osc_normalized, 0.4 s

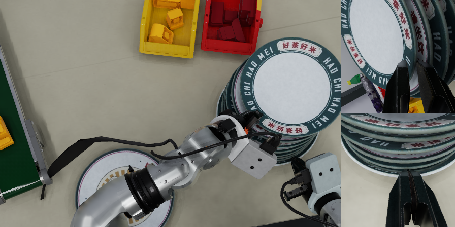R 289 -265 50, 85 24 -47, 28 -96 0, 0. L 352 -180 133, 44 -63 -65, -37 53 -76, 11. Camera 79 -9 914, 36 -3 -93, -10 -100 0

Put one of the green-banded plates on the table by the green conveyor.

[0.000, 0.002, 0.000, 0.000, 0.000, 0.000, 1.00, -0.015, 0.001, -0.016, 0.003, 0.009, 0.001, 0.73]
